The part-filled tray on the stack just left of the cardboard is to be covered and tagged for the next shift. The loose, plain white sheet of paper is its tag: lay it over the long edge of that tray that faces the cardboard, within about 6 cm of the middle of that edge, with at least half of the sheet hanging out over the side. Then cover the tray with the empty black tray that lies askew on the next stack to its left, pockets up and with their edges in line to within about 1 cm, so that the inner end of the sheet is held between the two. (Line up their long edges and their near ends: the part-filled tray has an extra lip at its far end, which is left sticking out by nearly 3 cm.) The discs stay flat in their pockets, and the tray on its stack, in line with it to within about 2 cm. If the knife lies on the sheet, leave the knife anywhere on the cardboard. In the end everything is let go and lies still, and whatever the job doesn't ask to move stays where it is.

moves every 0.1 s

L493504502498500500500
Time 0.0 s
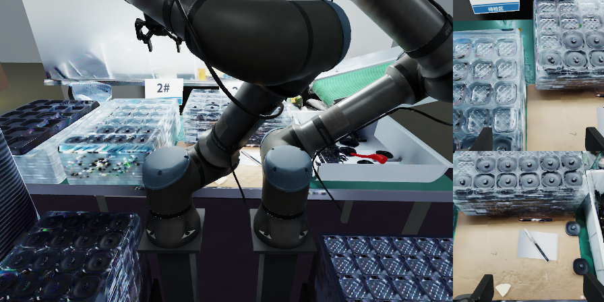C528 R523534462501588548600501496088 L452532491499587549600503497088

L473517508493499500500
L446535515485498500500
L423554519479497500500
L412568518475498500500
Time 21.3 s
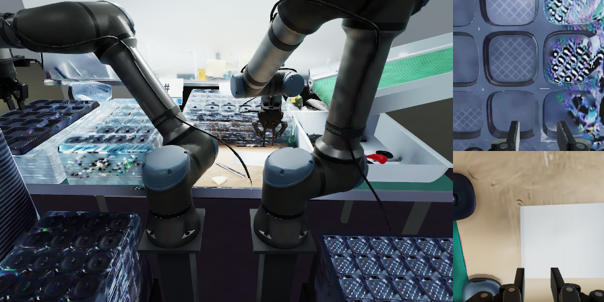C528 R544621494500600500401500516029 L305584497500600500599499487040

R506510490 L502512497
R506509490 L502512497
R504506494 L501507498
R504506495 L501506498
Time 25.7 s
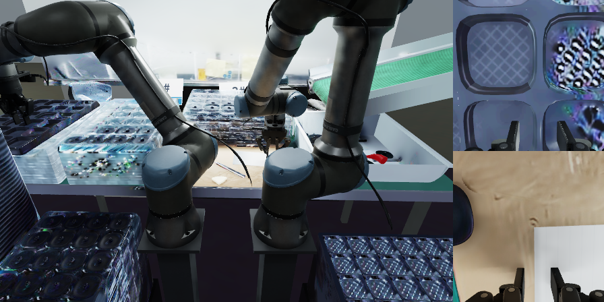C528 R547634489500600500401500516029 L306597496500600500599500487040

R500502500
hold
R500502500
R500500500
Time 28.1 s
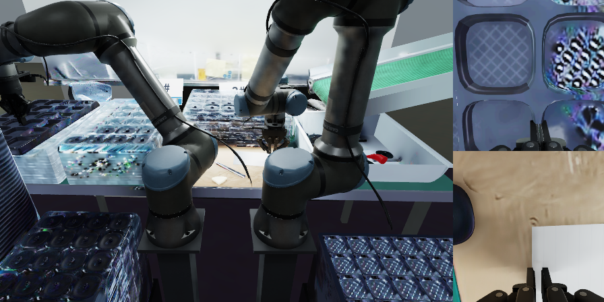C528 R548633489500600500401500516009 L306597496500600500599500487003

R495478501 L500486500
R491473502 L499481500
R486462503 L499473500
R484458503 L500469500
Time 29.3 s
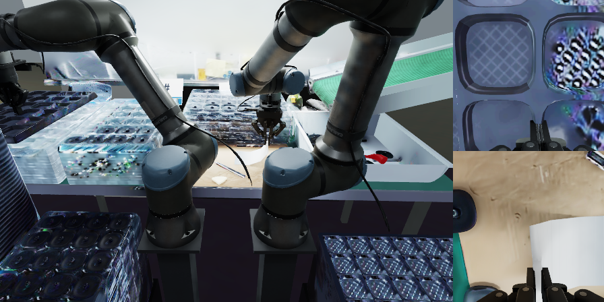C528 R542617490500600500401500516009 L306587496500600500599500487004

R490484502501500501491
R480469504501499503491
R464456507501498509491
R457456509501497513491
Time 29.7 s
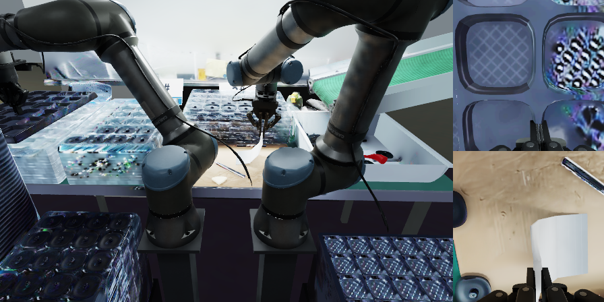C528 R534607492494600500401494515009 L306587496500600500599500487004

R450455510501497516491
R450456510502497516491
R449457510501497517491
R449457510501497516491
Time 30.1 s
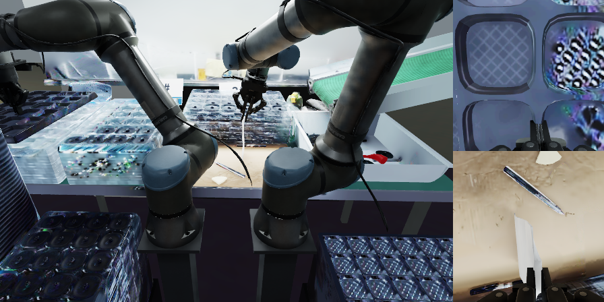C528 R516592495474597501404474511009 L306587496500600500599500487004

R449456511501497516491
R449457510502497516491
R449457511502497517491
R449457511502497516491
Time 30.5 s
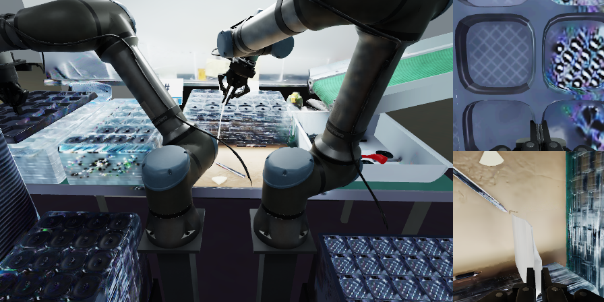C528 R498576499455589502411455507009 L306587496500600500599500487004

R449457511501497516491
R449457510501497516491
R450458509501497516492
R453459509501497515491
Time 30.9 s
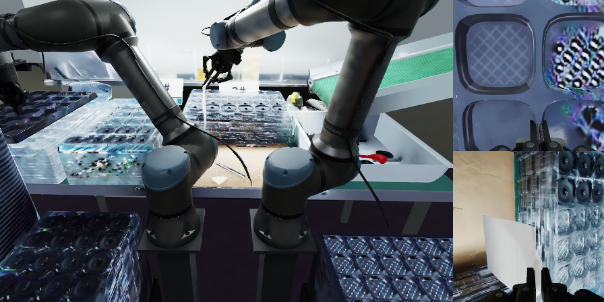C528 R480561503438579501421438503009 L306587496500600500599500487004

R463468507501498512491
R473476506501498509491
R486488502501499504491
R494494501
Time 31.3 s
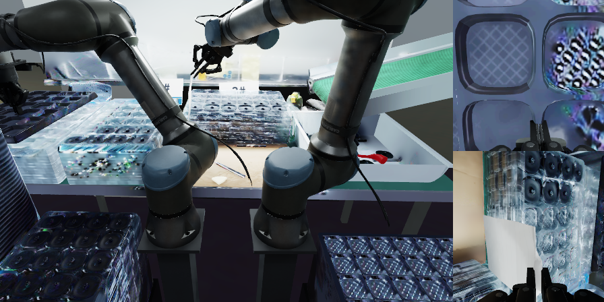C528 R472554505431572501428431500009 L306587496500600500599500487004

hold
hold
R488498503
R456497509
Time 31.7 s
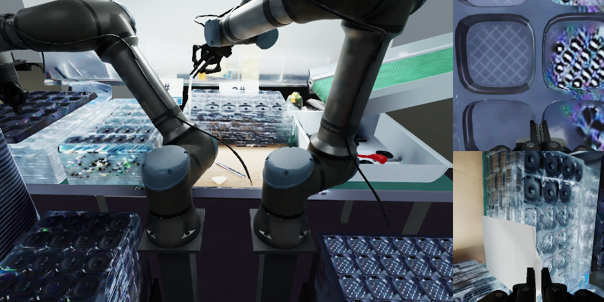C528 R469554505431572501428431500009 L306587496500600500599500487004

R415496514500500499492
R386496511
R385497503499500500492
R415499497
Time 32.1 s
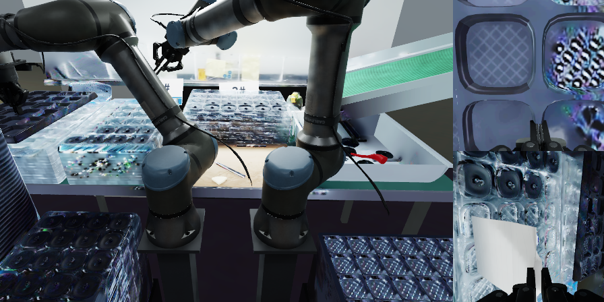C528 R432552508431573501427431501009 L306587496500600500599500487004

R458500497
R489500499
hold
hold
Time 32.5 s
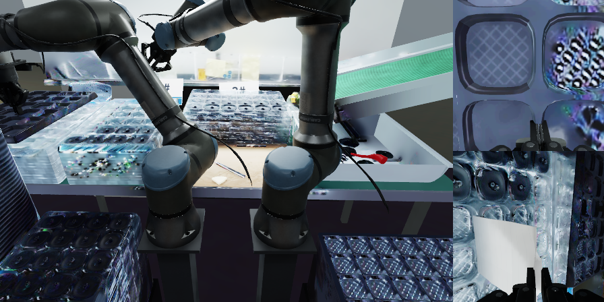C528 R426553508431573500427431501009 L306587496500600500599500487004

hold
R510510503
R539536508
R575566509
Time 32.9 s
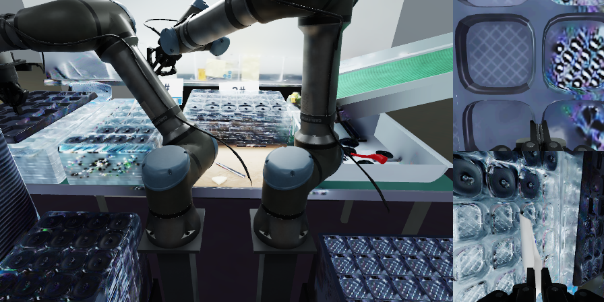C528 R434560510431573500427431501009 L306587496500600500599500487004

R599581503
R596574493
R569552489
R533524492
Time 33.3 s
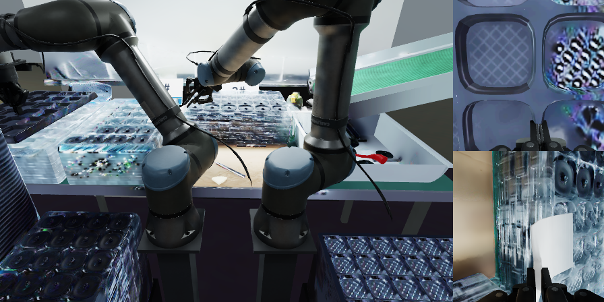C528 R464584508431573500427431501009 L306587496500600500599500487004

R508505497
hold
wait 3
L506499502
L523495508
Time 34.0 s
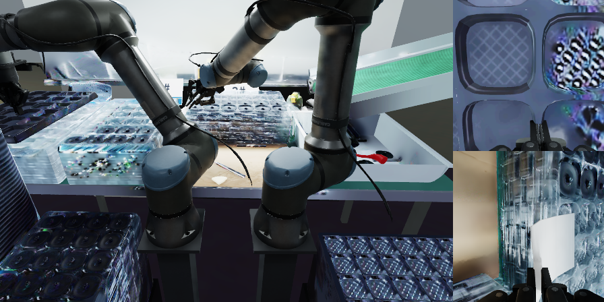C528 R465584507431572500428431501009 L307587496500600500599500487004

L549490515500498500497
L575485521
L596485521500496501497
L612488518500496501497
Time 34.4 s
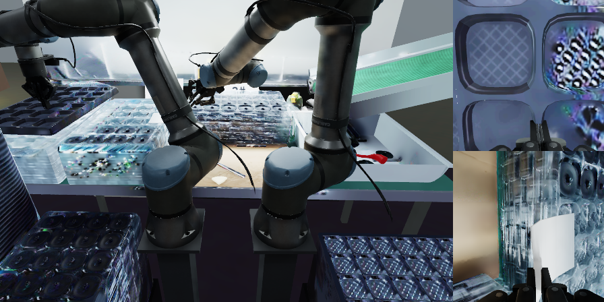C528 R465584507431572500428431501009 L335583503500600500599500490004

L621492510500495501497
L624498501501496500497
L620504492501496500497
L609508486501496500497
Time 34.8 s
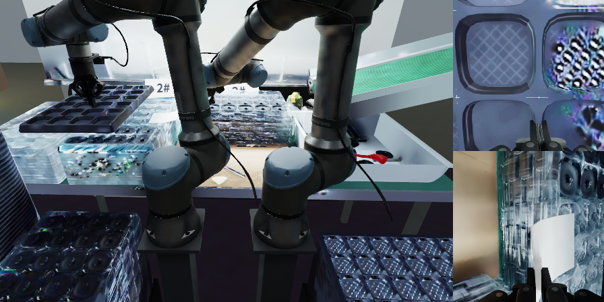C528 R465584507431572500428431501009 L378583503500600500600500495004

L593511482500496501497
L570511483
L544508488
L519503494
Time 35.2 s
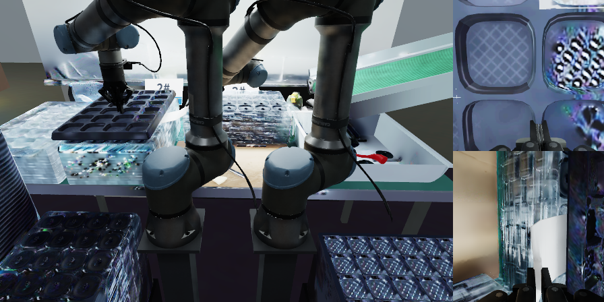C528 R465584507431572500428431501009 L402587498500600500600500498004

L505500498
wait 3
L500501500
L500502500
L500503500
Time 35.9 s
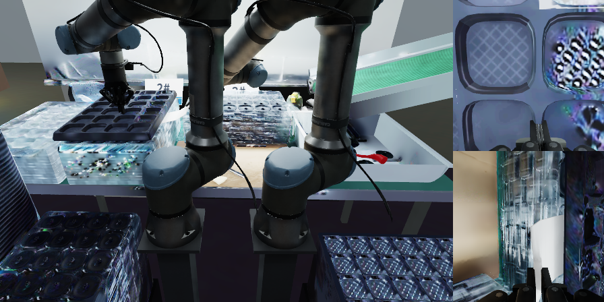C528 R465584507431572500428431501009 L403587497499600500600501498004

L500503500
L500503500
L500504500
L500503500
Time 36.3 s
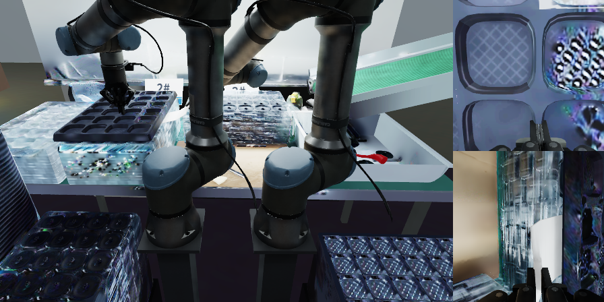C528 R465584507431572500428431501009 L403588497499600500600501498004

L500503500
L500503500
L500504500
L500504500
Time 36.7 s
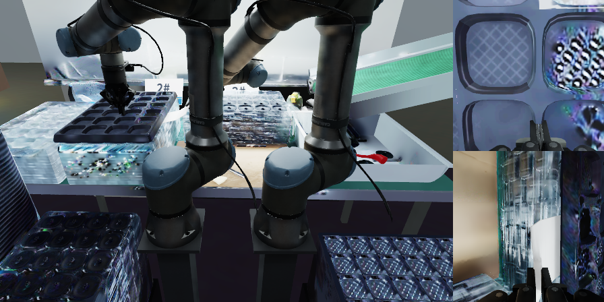C528 R465584507431572500428431501009 L403588497499600500600501498004

L500504500
L500504500
L500504500
L500504500
